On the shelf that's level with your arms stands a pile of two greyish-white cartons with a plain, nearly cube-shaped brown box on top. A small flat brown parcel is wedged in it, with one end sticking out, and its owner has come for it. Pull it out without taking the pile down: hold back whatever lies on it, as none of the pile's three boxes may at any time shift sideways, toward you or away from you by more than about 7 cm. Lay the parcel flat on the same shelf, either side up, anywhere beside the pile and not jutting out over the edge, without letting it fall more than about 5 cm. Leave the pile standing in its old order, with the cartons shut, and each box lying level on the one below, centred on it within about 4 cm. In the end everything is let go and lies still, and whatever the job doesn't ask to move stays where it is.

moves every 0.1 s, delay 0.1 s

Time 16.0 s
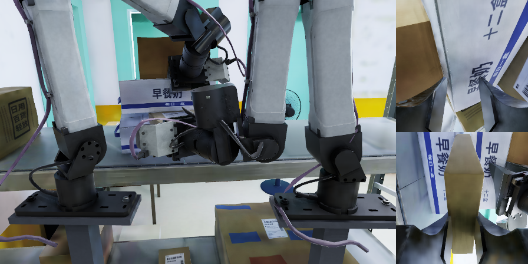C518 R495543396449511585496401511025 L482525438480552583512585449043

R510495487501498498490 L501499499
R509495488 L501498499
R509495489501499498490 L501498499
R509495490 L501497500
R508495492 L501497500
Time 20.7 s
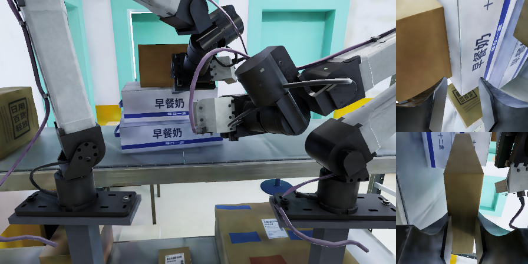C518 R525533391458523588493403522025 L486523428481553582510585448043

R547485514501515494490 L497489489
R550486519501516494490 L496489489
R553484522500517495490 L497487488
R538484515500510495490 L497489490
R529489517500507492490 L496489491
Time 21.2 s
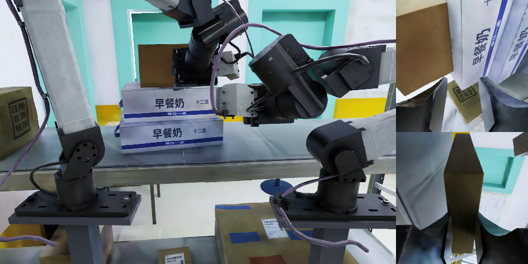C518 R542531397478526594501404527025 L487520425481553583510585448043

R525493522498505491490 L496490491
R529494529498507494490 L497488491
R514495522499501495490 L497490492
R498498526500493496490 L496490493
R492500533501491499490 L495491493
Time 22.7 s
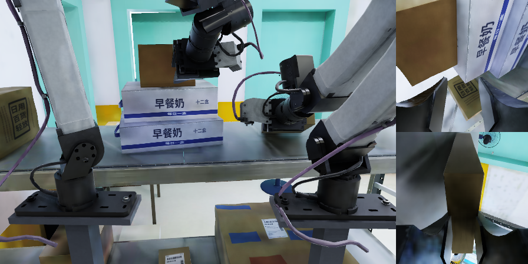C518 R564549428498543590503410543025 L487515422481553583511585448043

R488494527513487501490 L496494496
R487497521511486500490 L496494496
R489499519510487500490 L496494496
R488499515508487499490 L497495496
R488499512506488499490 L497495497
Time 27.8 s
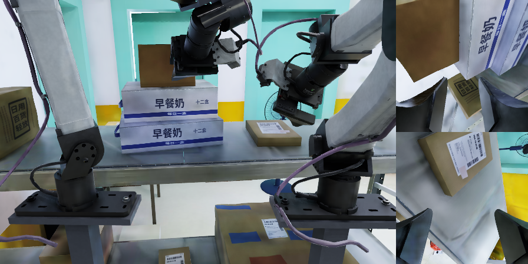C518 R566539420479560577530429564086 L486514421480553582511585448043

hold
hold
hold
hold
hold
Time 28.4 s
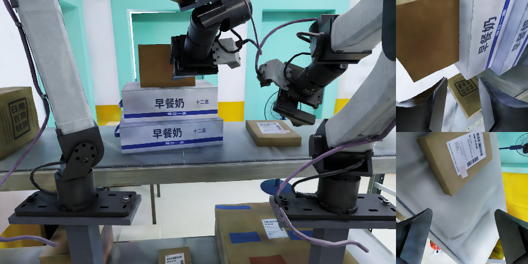C518 R566539420480560577530429563086 L486514421480553582511585448043

done
